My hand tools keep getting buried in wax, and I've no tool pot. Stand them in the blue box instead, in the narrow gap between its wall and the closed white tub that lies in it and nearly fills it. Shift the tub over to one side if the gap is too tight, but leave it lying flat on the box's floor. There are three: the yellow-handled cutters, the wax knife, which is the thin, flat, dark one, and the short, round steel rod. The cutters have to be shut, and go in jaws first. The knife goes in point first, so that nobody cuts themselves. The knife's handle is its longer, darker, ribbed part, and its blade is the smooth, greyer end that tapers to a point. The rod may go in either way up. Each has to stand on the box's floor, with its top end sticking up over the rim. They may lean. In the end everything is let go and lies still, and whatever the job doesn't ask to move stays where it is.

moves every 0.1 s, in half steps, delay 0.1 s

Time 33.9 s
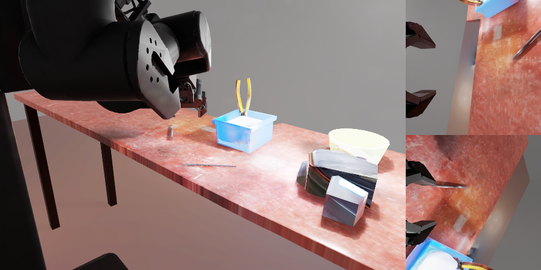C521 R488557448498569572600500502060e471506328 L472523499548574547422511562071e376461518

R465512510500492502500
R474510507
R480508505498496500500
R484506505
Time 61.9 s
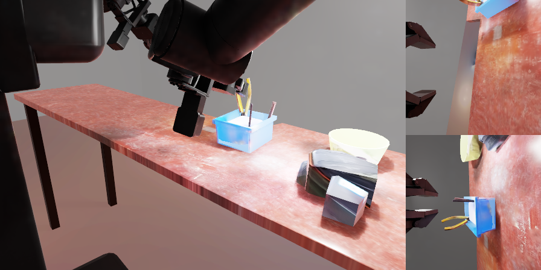C521 R521534418548543577417492556023e531460319 L472523499548574547422511562071e376461518

hold
hold
hold
hold
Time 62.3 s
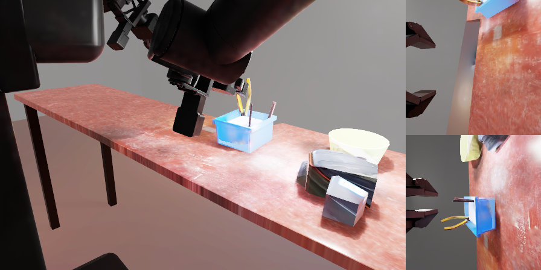C521 R521534418548543577418492556023e531460319 L472523499548574547422511562071e376461518

hold
hold
hold
hold
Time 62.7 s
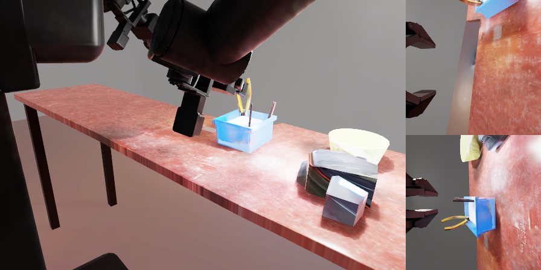C521 R521534418548543577418492556023e531460319 L472523499548574547422511562071e376461518

done
